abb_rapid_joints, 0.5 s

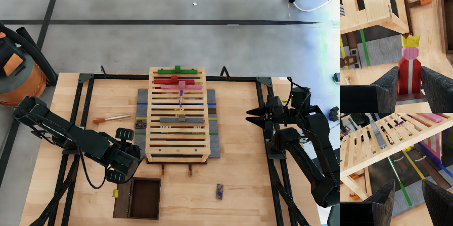R joints -75 19 29 -56 -57 -21, 72 -291 214, 18 91 -37, 90 -30 -31, 30. L joints -24 89 76 -69 -16 -14, -86 173 180, 20 -24 -95, -96 16 -24, 23. Camera -297 12 1047, 41 1 -91, 2 -100 0
T_ROB_R: MoveAbsJ [-74.6,18.7,28.7,-56.4,-57.5,-20.8], vmax, fine, tool0;
T_ROB_R: g_MoveTo 30.1;
T_ROB_L: MoveAbsJ [-24.4,88.7,75.6,-69.1,-16.3,-14.0], vmax, fine, tool0;
T_ROB_L: g_MoveTo 23.3;

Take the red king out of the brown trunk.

T_ROB_L: MoveAbsJ [-30.3,71.6,52.1,-56.3,-36.8,-43.2], vmax, fine, tool0;
T_ROB_L: g_MoveTo 16.9;
